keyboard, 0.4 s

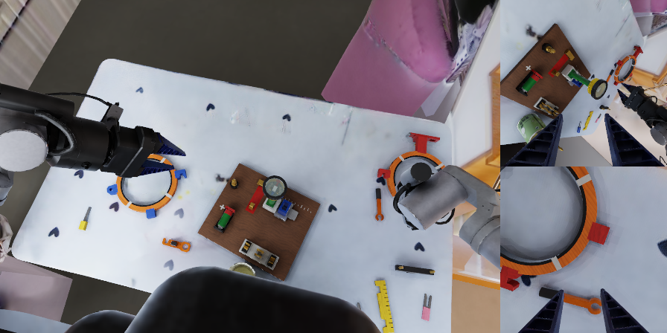R 408 842 218, 29 93 20, 16 16 -97, 39. L -157 629 264, 68 71 19, 62 -69 37, 46. Camera 915, 0 93 37, 100 0 0

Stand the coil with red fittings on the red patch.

R> d40 f1 w2 q4 l7 x1 L> a6 f3 w6 i9 e4 j3
